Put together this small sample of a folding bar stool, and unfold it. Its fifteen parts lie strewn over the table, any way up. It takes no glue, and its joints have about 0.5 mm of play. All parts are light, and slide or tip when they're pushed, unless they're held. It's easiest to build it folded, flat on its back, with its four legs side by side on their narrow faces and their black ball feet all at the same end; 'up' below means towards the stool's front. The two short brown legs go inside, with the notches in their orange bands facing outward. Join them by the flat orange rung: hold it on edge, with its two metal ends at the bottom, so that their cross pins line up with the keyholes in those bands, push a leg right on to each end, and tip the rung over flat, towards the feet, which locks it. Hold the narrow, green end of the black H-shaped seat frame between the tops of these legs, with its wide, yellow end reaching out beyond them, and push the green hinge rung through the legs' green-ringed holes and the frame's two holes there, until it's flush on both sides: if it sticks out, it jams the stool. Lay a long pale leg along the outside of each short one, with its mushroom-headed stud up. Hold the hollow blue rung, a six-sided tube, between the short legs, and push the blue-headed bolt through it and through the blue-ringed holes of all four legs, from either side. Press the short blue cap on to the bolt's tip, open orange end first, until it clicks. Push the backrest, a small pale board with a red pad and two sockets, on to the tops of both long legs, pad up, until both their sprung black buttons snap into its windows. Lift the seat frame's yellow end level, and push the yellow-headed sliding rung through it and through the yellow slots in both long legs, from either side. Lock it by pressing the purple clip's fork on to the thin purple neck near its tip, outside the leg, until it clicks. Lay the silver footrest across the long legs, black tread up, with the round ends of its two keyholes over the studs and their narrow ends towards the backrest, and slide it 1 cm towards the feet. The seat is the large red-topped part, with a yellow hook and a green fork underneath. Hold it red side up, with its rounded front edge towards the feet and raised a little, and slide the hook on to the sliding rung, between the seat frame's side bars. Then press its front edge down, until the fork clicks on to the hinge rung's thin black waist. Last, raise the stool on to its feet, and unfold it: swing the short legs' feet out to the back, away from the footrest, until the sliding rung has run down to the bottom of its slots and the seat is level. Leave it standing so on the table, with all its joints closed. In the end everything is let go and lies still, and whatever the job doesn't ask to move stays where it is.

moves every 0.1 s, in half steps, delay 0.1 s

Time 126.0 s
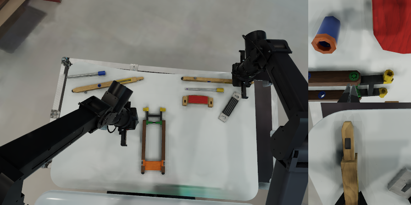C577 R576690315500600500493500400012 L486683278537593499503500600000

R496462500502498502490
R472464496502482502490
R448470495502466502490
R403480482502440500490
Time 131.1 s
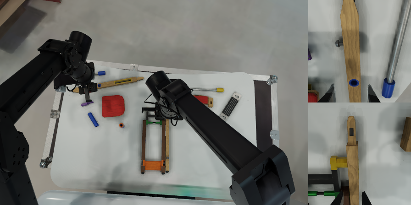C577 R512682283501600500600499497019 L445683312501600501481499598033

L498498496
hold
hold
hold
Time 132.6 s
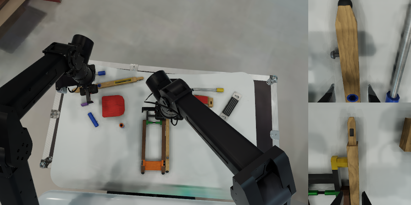C577 R512682283500600500600500497019 L444688312500600500482499598033

L498520500
L498520500
L498514498
L498508498
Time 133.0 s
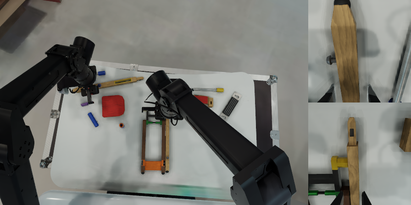C577 R512682283500600500600500497019 L444690312500600500482499598033

L498506498
L498504498
L498504500
L498504500
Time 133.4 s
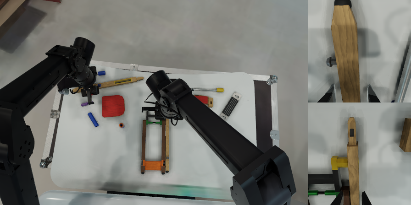C577 R512682283500600500600500497019 L444691312500600500482500598033

hold
hold
L498500500500500500467
L498500498500500500467
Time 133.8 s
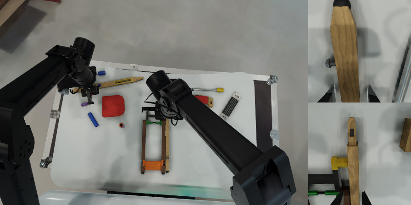C577 R512682283500600500600500497019 L444691312500600500482499598027

L500500498500500500480
L500500500500500500483
L500500500500500500483
L500500498500500500483
R504484506502506506500 L500490498
R509468511507510510500 L500480500
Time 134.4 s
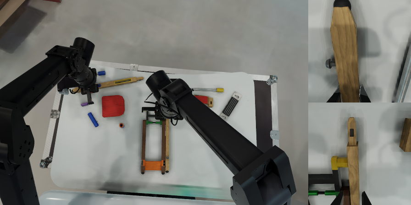C577 R512682283500600500600500497019 L444691312500600501482499598018

R520434527515520517500 L502470498
R529412540524528525500 L502458502
R533392548528534530504 L524454499496494494490
R533384554530536534500 L544454491489490487490
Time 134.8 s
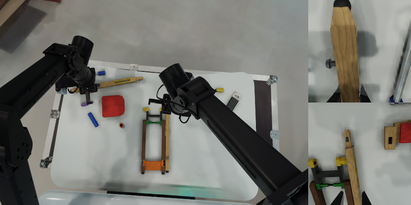C577 R517669288489599511598513485019 L444687311499600499481501598018

R533382554530536534505 L580446473476482475490
R531380552530536534500 L606440459466476466490
R531386554528534534500 L623434450459472460490
R531388554528534534500 L629428446455470457490
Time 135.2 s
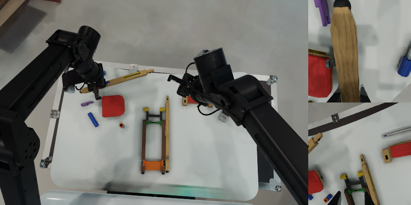C577 R524646298475590534587537467024 L458677308514598488473516595018

R519424553524528527500 L629426448453468457490
R507452552519522521500 L629422448453468457490
R494488540511510513500 L629422448453468457490
R490506531506504508500 L631418450453468457490
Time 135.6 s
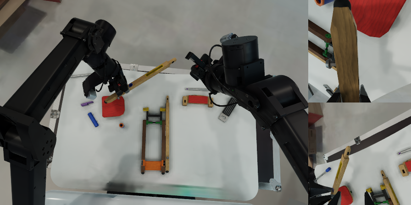C577 R528634306469580551574554460024 L481665301541586469465546582018

R489510521 L626420456455468459490
R493504512 L620422459457470459490
R494500506 L592436472468478468490
R494500506 L569444482476484473490
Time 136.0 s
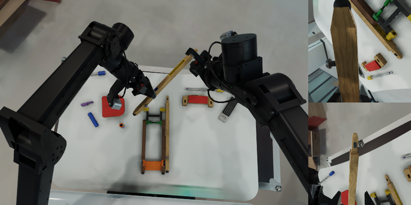C577 R528635308468579552572556459024 L502654293564566460465571561018

R494500506 L536460492487490483490
R494502504 L518470497493494488490
R496500504 L508476500496496492490
L508478498496498492490
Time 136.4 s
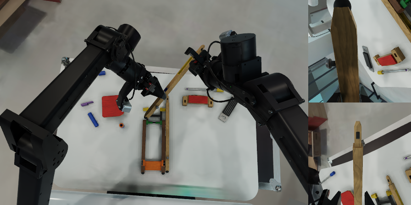C577 R527635309468579552572556460024 L507651292570559460466577554018

L508478498498498492490
L508478498498498492490
L506482498
L504492498
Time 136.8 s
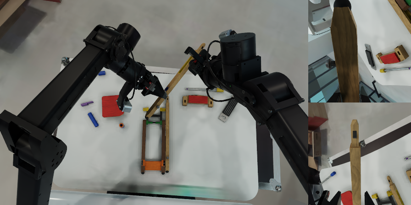C577 R527635309468579553572557460024 L508649292572557460468578553018

L502496500
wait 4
R498506502
R496514506500502498500
R493518510
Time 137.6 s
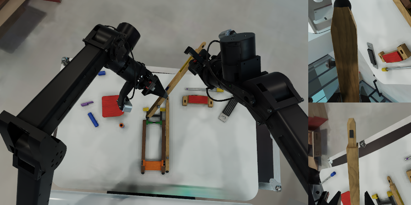C577 R527635310468579553572557460024 L508648292572556460468579553018

R493520512
R495516512
R497512512
R497508510
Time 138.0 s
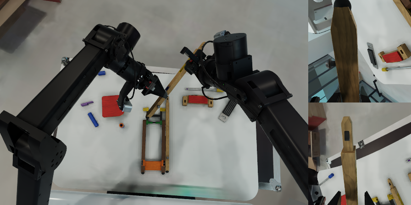C577 R525639311468579552572556459024 L508648292572556460468579553018

R497508510
R497508510
R498508508
R500504506
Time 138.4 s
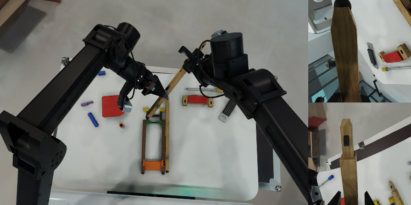C577 R524641313468579552572556459024 L508648292572556460468579553018

hold
hold
hold
R502500502500500498475
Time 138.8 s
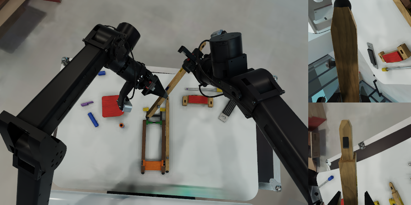C577 R524641313468579552572556459024 L508648292572556460468579553018

R500500500500500498475
R500500498500500498488
R500502498500500498489
R500502498500500498489
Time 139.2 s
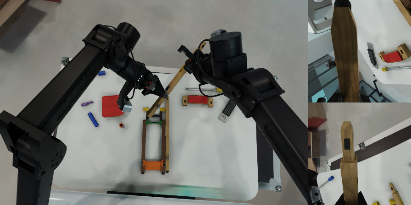C577 R524641313468579553572556460012 L508648292572556460468579553018

hold
L500502500500500500514
L500502500500500500514
L492496502500500500512
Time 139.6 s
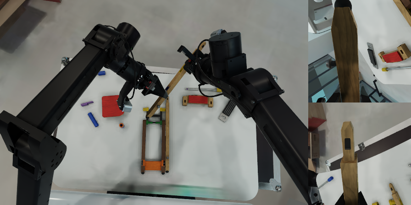C577 R524641313469579553573555460012 L508648292573556460468579553024

L484492507
L471482516
L459476521
L463482516
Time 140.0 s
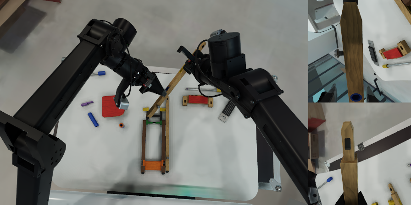C577 R524641313470579553573555460012 L505644294573556460469579553030

L471488510
L486498501
L492504498
L496506500
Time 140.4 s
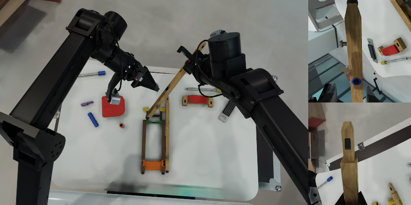C577 R524641313469579553573555460012 L501642296573556460469579553030

L496506500
L496506500
L496506500
L496506500
L496504500
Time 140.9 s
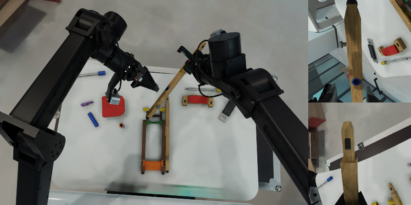C577 R524641313469579553573555460012 L501642296573556460469579553030

hold
hold
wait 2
R490512493496496496490 L488488497510500501500
R479522485492492493490 L475476492518500499500
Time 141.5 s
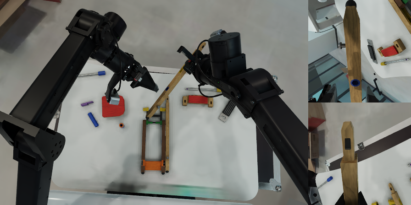C577 R524641313469579552573555460012 L501642295573556460469579552030

R452550465485480483490 L449440487542500495500
R435570452478474475490 L431416484558500492500
R420586439474468470490 L417400481572500494500
R420592435472466466490 L413400479574500493500
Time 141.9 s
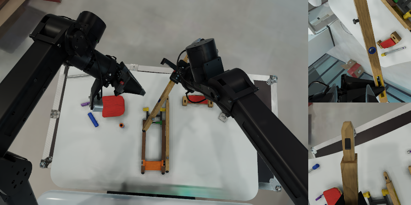C577 R515651306472587540583543464012 L490631291574562474470566569030

R420592433472464466490 L415406479572502494500
R422592431472464466490 L419410481568502496500
R426590432472464464490 L441434486552502497500
R426590432472466464490 L459452490538502498500
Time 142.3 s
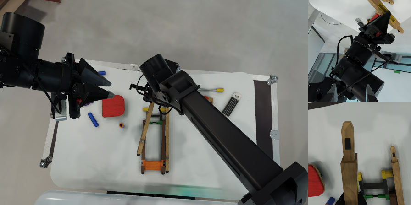C577 R498667295483597518596521480012 L474613286577564500472534590030

R442576439474472470490 L482480499522502499500
R459560448478476473490 L494490502512500499500
R484540471487486483490 L500496504
R499532484493494488490 L500496504
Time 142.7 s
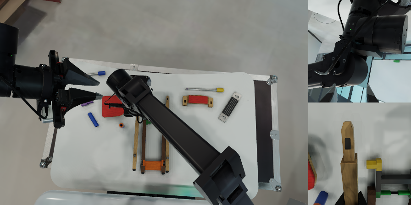C577 R486681285497600502600503496012 L471609285577563507473524593030

R506534494498498494490 L500496504
R506540500 L500496504
R504538500 L500496504
R504530500
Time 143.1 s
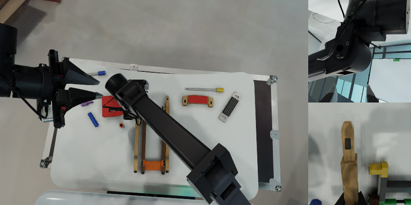C577 R486687284499600500600501497012 L471609285577563508473522594030

R504516500
R504508500
R506506498
R506506498
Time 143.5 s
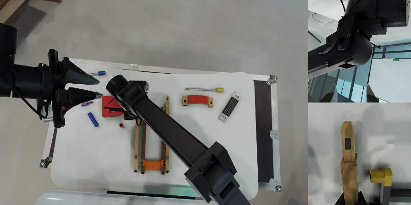C577 R485689284499600500600501497012 L471609285577563508472522594030

R506504498
R506504498
R506504498
R504502498
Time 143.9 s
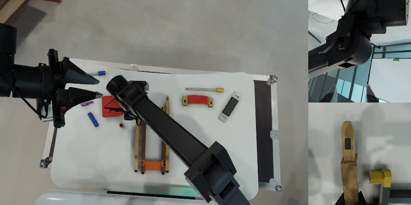C577 R486689284499600500600501497012 L471609286577563508472522594030

R504502498
hold
hold
hold
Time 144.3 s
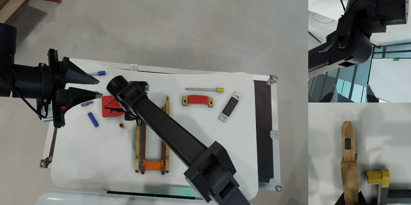C577 R486690284500600500600500497012 L471609286577563508472522594030

hold
R504498500
R508500502
R510500503
R508496505
R508496503
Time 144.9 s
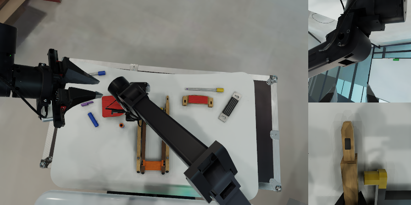C577 R487690283500600500600500498012 L471609286577563508472522594030

R506496504
R504496502
R502496502
R502496502
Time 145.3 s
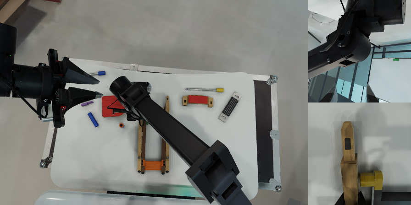C577 R488690283500600500600500498012 L471609286577563508472522594030

R502496502
R502496502
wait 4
R498498500500500500514
R498498500500500500508
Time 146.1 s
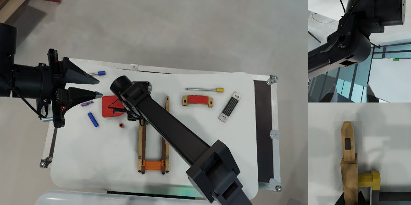C577 R489690284500600500600500498012 L471609286577563508472522594030

R498490500500500500505
R496480502
R498466500 L500520496500502504500
R498456500 L500538494502504506500
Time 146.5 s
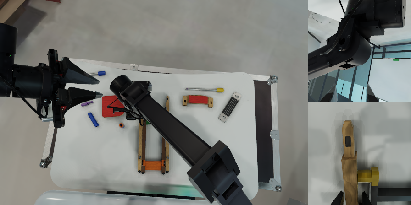C577 R489688284501600499600499498019 L471609285577563508472522594030

R510460497 L497580488505508512500
R522470497 L495608486509512517500
R550474495 L495630486511516521500
R572474498 L495636486513516521500
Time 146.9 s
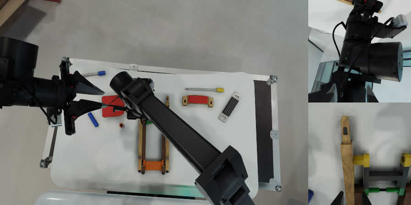C577 R492681283501600499600499497019 L470625282572569505476518595030

R564476500 L495640486513516521500
R548482505 L495642488513516521500
R520494501 L495642490513516521500
L493642488513516521500
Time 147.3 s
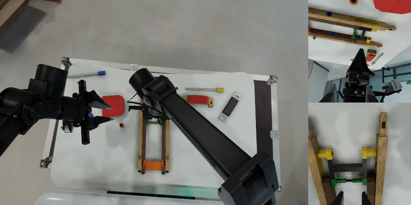C577 R503676283501600499600499496019 L469652278562578502484510598030

R496502500 L493636488513516521500
R496502500 L495630488513514521500
R496502500 L496596494511512515500
R496502500 L496568498509508511500
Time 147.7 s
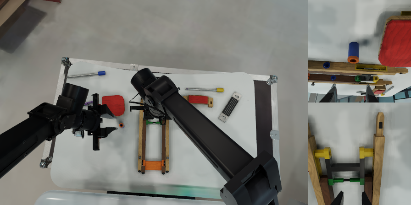C577 R504676283501600500600499497019 L468677274552585501493503600030

L498532502506504506500
L498516498
L498506498
L496506496
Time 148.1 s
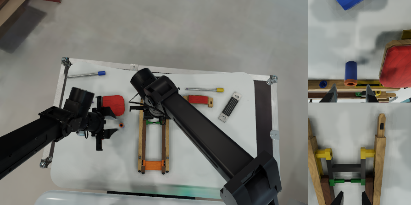C577 R503676283500600500600500497019 L468682275549587503496499600030

L496506494
L496506494
L498504496
L498502498
hold
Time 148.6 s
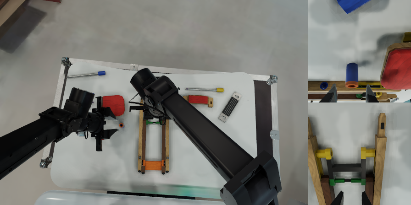C577 R503676283500600500600500497019 L468683275549587503496499600030

hold
L504508498
L508514500
L512520501500498498496
L514520503
L514516503
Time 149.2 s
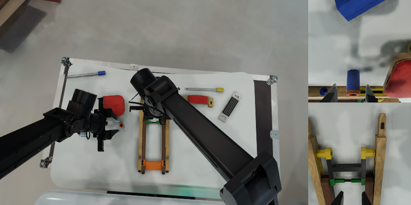C577 R503676283500600500600500497019 L469686274549587502496500600029

L514512503
L510510503
L510512503
L510512501
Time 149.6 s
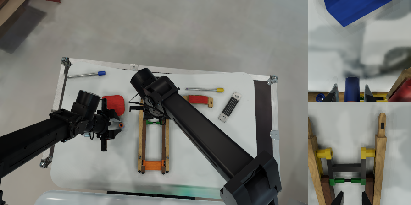C577 R503676283500600500600500497019 L471689274549587502496500600027

L510510501
L506504502
L504500504
L502500502
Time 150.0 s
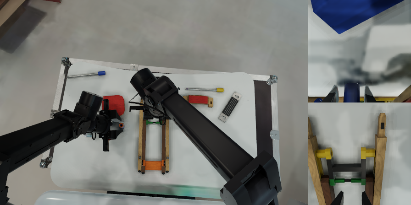C577 R503676283500600500600500497019 L472690274549587502496499600027

hold
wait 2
L502498502500500500473
L502500502500500500473
L500500500500500500486
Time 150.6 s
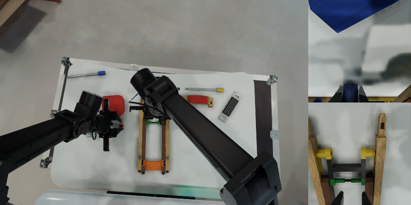C577 R503676283500600500600500497019 L472690274549587503496499600015

L500500500500500500486
L500500500500500500486
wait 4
R514486501504502500500 L500490500
R528472502508506502500 L500480500
R561438506516512505500 L502468500
R583414513525516508500 L502462502502502500490
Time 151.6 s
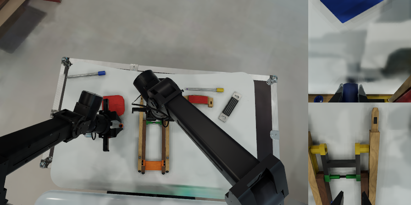C577 R507674281500600501600500496019 L472689274549587502496500600015

R599400514529520510500 L516468499514514503490
R605398516531520510500 L530476498526526504490
R607396513531520510500 L554480501547548507490
R603396512531520510500 L568480506563560510490
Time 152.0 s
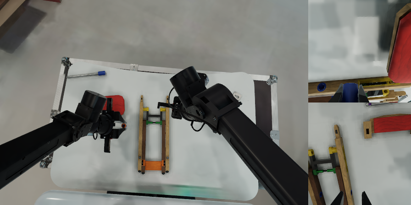C577 R525656282494598517598509484019 L476684274548588506506490599015

R601402510529518510500 L579480509575570511490
R597406508527518508500 L581480511577572511490
R573430508518512507500 L581484513579574513490
R548450503512508505500 L583486513579574513490
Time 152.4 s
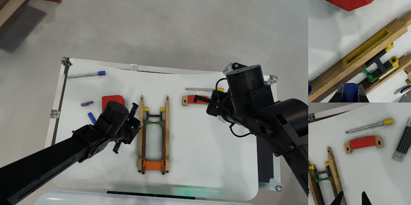C577 R544638284492593535595518474019 L491681273548585522547454575015

R522478501506502504500 L583492511579574513490
R508488502 L585490513581574511490
L585488511581574511490
R500498504 L585486511581574511490
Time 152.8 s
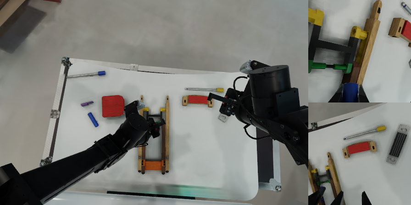C577 R548634284491592539594521473019 L506682273556576534575436520015

R500496504 L589484513583574511490
R500496502 L591482512583574511490
L591484508583574511490
L590486504583576509490
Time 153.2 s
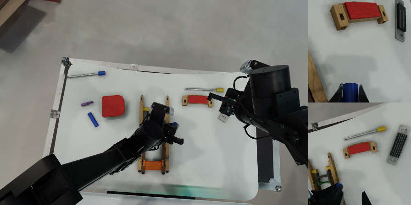C577 R548634284491592539594521473019 L521682274567564538574448456015

L588492503581576509490
L586496503581574509490
L572496502566560506490
L556496499552548505490
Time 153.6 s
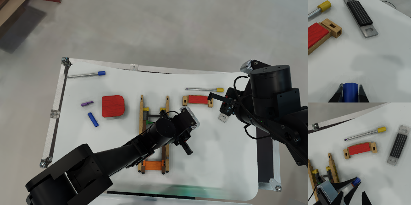C577 R548633284491591540594521473019 L536684274579554531546483413015

L534500500532528500490
L518508501518516499490
L508518502508506498490
L508520503506504496490
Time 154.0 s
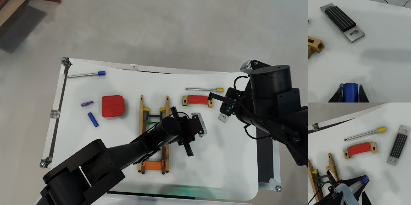C577 R548633284491591540594521473019 L541687274582552526531499405015

L508512503504502494490
L506504504504502494490
L504498504504502496490
L504496504
